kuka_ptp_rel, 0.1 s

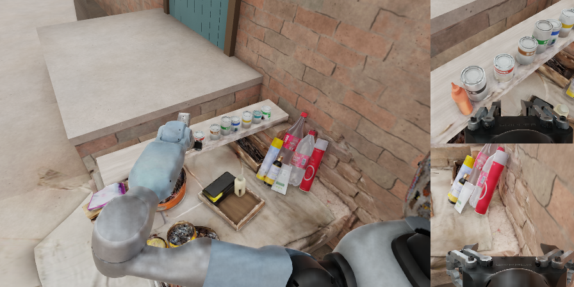R joints -110 78 72 136 17 -33 -39, 303 -334 232, 79 21 -58, 26 -97 0, 104. L joints 103 17 -69 -93 -101 41 1, 599 409 365, 61 -18 -77, -26 -97 2, 34. Camera -143 393 1099, 72 -7 -69, -8 -100 1

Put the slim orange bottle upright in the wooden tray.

L: PTP_REL {A1 -0.33, A2 0.73, A3 0.79, A4 5.85, A5 7.13, A6 -1.34, A7 11.42}
L: GRIP(33.7)
